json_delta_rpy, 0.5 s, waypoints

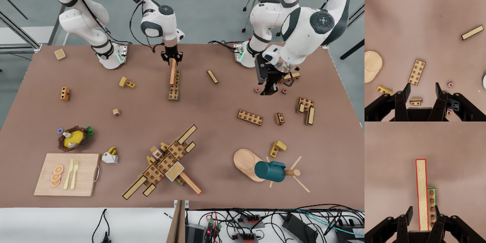R 109 -48 122, 0 2 -100, 8 100 2, 53. L 413 422 281, 0 -1 -100, -100 2 0, 59. Camera 827 28 939, -34 -2 -94, 0 100 -2

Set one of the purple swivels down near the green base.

{"right": {"position": {"x": 0.4, "y": -5.3, "z": 2.2}, "rotation": {"roll": -0.3, "pitch": -0.4, "yaw": 0.2}, "grip": 0.59}, "left": {"position": {"x": -1.1, "y": 0.1, "z": -0.2}, "rotation": {"roll": 0.2, "pitch": -0.1, "yaw": 0.2}}}
